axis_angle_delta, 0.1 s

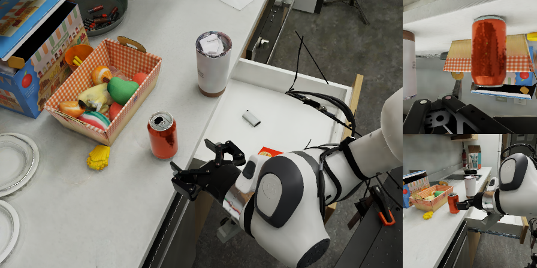R 571 154 307, 91 -23 -34, 24 97 0, 88. Camera 274 493 1041, 35 -44 -83, -79 -62 0

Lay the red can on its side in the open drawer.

position: 3.1 -0.2 -1.5; rotation: 0.67 0.38 0.64 0.7; gripper: 8.8
